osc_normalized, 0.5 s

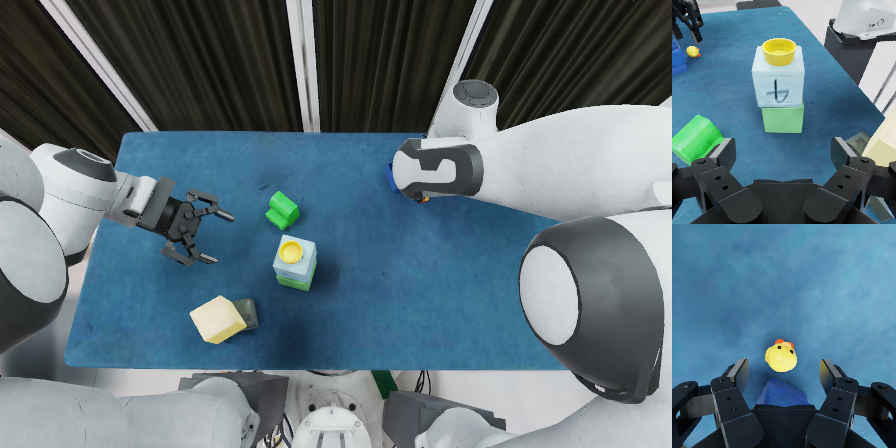R 540 -154 63, -1 0 -100, -85 53 1, 64. L 333 274 141, -12 -81 -58, -99 14 0, 85. Camera 113 16 870, 36 4 -93, 11 -99 0

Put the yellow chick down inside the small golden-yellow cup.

[0.000, 0.002, -0.055, 0.000, 0.000, 0.000, -0.51, 0.000, 0.000, 0.000, 0.000, 0.000, 0.000, -0.99]
